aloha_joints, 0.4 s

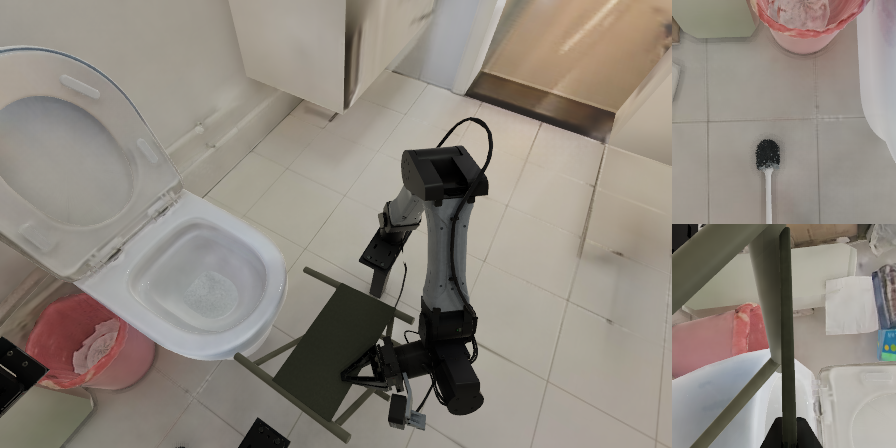R joints 128 106 56 -12 79 -17, -84 66 504, 72 68 -17, 26 -3 97, 3. L joints 12 77 99 -85 5 12, 273 355 681, 46 1 -89, -1 -100 -2, 98. Camera -123 174 1166, 29 -47 -84, -85 -52 0
[0.215, 1.348, 1.727, -1.482, 0.088, 0.212, 1.00, 2.232, 1.853, 0.980, -0.205, 1.378, -0.301, 0.03]

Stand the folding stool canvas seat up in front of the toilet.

[0.215, 1.348, 1.727, -1.482, 0.088, 0.212, 1.00, 2.270, 2.041, 0.939, -0.022, 1.402, -0.409, 0.00]
